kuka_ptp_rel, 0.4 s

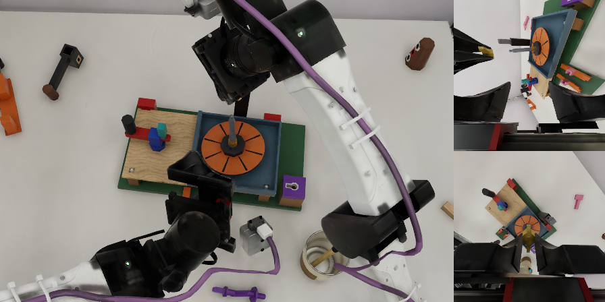R joints 36 137 166 -85 0 -4, 411 -9 240, 43 34 -83, 64 -77 2, 27. L joints -62 80 42 10 -34 60, 282 37 162, 84 -38 -39, -45 -7 -89, 91. Camera -12 22 863, 44 -4 -90, -1 -100 4

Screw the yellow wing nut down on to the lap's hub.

R: PTP_REL {A1 -0.11, A2 -7.27, A3 -14.91, A4 7.87, A5 -0.22, A6 -0.08}
R: GRIP(0.0)
L: GRIP(90.7)
